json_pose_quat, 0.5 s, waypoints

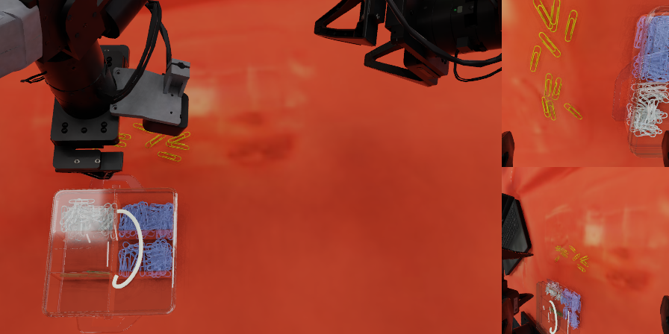R 365 -138 191, 25 72 -64, 8 -68 -73, 97. L 293 135 112, 1 -1 -100, -100 -2 -1, 97. Camera 3 -8 712, 38 -3 -92, -1 -100 3
{"right": {"position": [0.365, -0.138, 0.191], "rotation": [0.401, -0.906, 0.013, -0.134], "gripper": 0.097}, "left": {"position": [0.293, 0.135, 0.112], "rotation": [0.002, 0.714, -0.700, 0.006], "gripper": 0.097}}

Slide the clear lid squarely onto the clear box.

{"right": {"position": [0.365, -0.138, 0.190], "rotation": [0.401, -0.906, 0.015, -0.137], "gripper": 0.098}, "left": {"position": [0.233, 0.122, 0.160], "rotation": [0.003, 0.724, -0.690, -0.007], "gripper": 0.098}}
